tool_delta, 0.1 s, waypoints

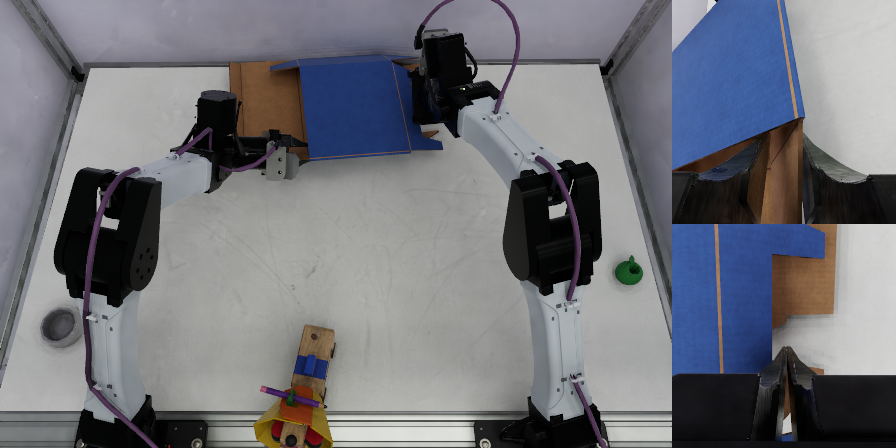R 156 806 618, -11 71 69, 99 3 13, 0. L -59 805 522, 95 28 16, -5 61 -79, 21. Camera 869, -1 91 42, 100 1 0

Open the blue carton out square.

R503518491497501499500 L501502501500500499499
